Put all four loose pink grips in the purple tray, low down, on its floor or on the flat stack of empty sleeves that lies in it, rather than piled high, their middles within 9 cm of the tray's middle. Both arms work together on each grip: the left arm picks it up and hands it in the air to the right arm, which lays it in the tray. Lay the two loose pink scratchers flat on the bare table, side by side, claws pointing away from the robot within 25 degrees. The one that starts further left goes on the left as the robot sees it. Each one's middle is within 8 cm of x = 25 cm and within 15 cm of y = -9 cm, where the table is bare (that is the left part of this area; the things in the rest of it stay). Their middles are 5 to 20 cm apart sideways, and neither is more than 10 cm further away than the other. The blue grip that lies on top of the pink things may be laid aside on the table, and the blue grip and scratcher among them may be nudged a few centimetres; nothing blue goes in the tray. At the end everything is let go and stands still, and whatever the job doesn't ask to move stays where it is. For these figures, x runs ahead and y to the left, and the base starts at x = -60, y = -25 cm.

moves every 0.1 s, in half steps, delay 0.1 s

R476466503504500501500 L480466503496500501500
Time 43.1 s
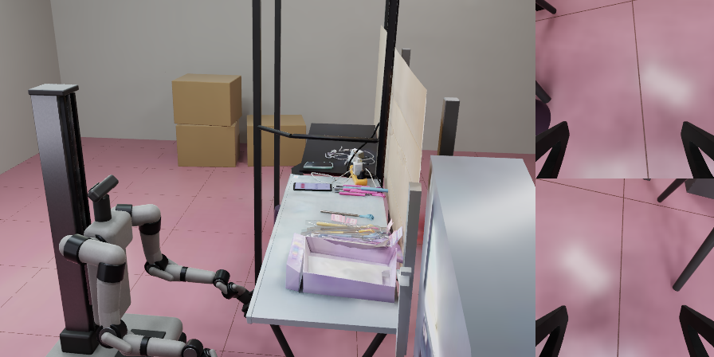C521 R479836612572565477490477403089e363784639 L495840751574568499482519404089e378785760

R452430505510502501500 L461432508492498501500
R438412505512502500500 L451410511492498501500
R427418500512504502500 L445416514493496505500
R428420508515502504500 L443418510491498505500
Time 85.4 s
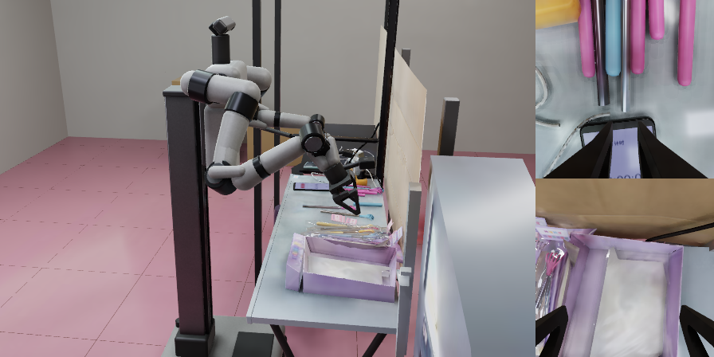C521 R560652600555583495489501401089e464634613 L566700784530595493479499402019e477628788

hold
L508502497
L515506494
L521506490
L523504489
L519502492
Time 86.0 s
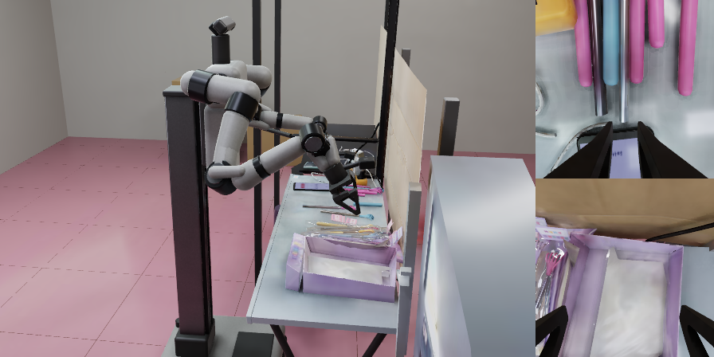C521 R560652600555583495489501401089e464634613 L569702782529595493479499402019e479628787

L512504497
L508508499
L504512498
L506514495
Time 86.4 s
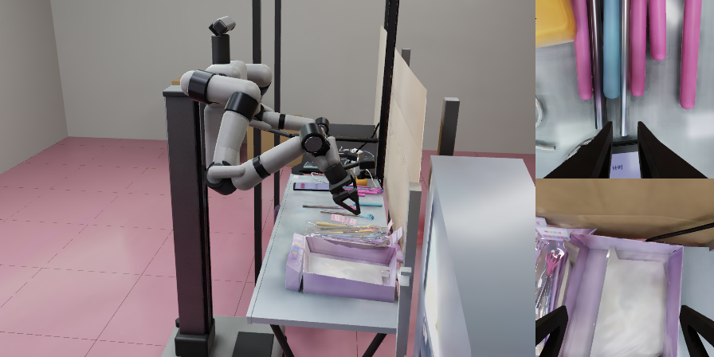C521 R560652600555583495489501401089e464634613 L571703782530595493479500402019e482628786

L506512495
L504506496
L502500496
L502498496
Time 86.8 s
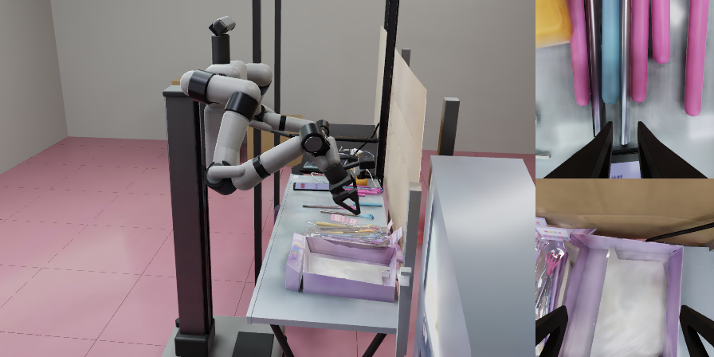C521 R560652600555583495489501401089e464634613 L572705782530595494479500402019e483628785

L502500496
hold
hold
L500500496
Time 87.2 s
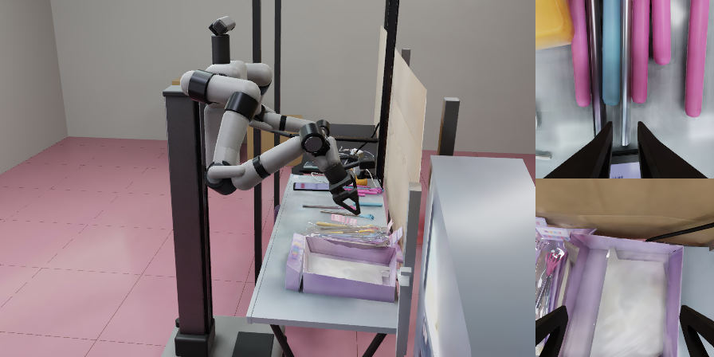C521 R560652600555583495489501401089e464634613 L572705782530595494479500402019e483628785

hold
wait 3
L500502498
L502504498
L502506498
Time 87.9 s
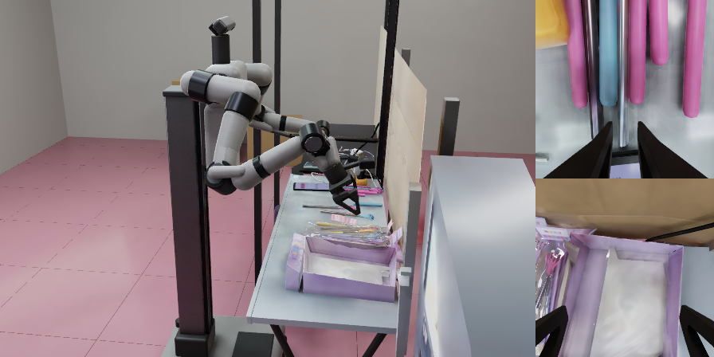C521 R560652600555583495489501401089e464634613 L572706782530595493479499402019e483628785

L504508500
L506508499
L504510498
L504506498
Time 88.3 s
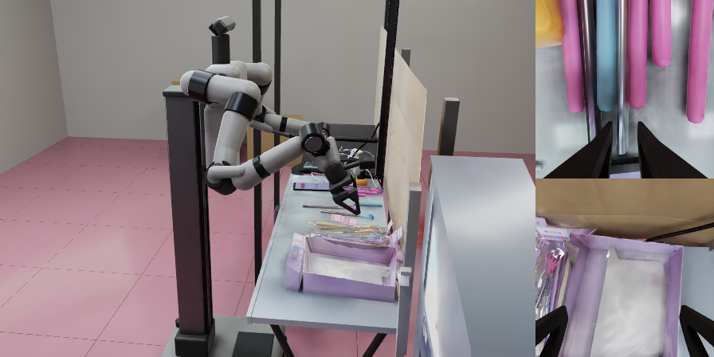C521 R560652600555583495489501401089e464634613 L572708781530595493479500402019e484629784

L504504498
hold
hold
hold
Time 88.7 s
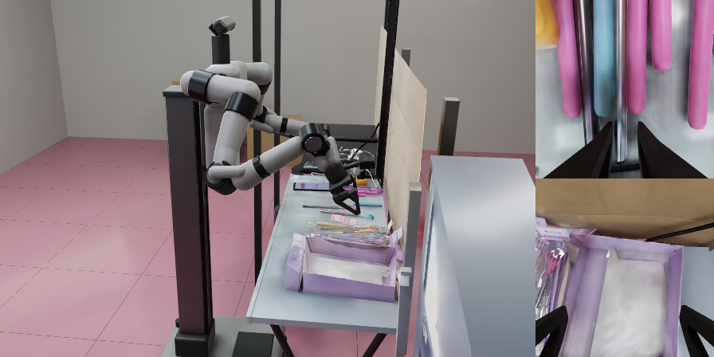C521 R560652600555583495489501401089e464634613 L573709781530595493479499402019e484629784

hold
L500498502500502500495
L500498502500502500495
L498498504502500500493
L500498504500500500495
